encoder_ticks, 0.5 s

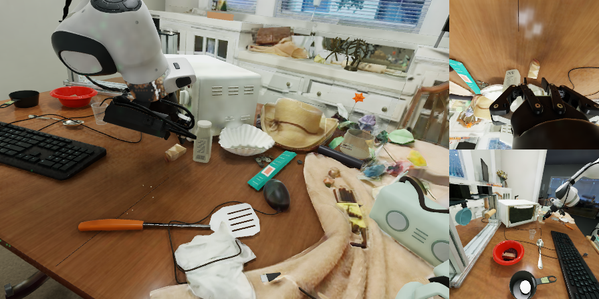R joints -76 33 48 -137 33 186 -77, 519 -265 61, 50 4 -87, -8 100 0, 44. Camera 21 -638 352, 81 37 -45, 47 -88 11
1189,2427,2592,488,2429,4163,1168,44

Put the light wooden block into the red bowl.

1184,2433,2594,489,2430,4165,1165,45
